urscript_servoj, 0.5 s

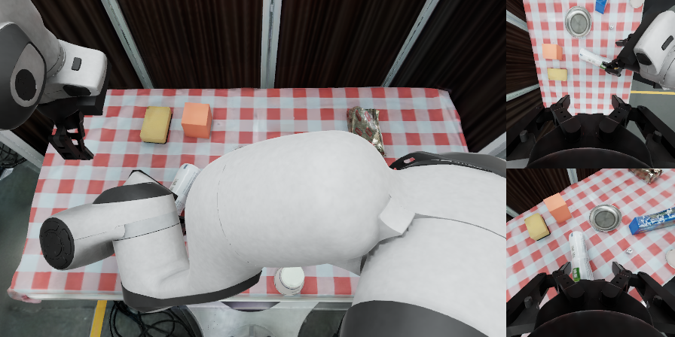R joints 3 23 54 -127 -64 123 90, 376 148 128, 44 -23 -87, -56 -83 -6, 85. L joints 1 -18 1 -134 1 117 46, 455 263 318, 1 1 -100, -100 0 -1, 85. Camera 136 -34 858, 42 0 -91, 0 -100 0
servoj([0.0610, 0.4072, 0.9467, -2.2158, -1.1128, 2.1552, 1.5777]) # right
rq_move(0) # right
servoj([0.0124, -0.3103, 0.0133, -2.3366, 0.0116, 2.0394, 0.8026]) # left
rq_move(0) # left

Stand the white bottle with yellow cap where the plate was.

servoj([0.1511, 0.5522, 0.8864, -2.0897, -1.1959, 2.1279, 1.4292]) # right
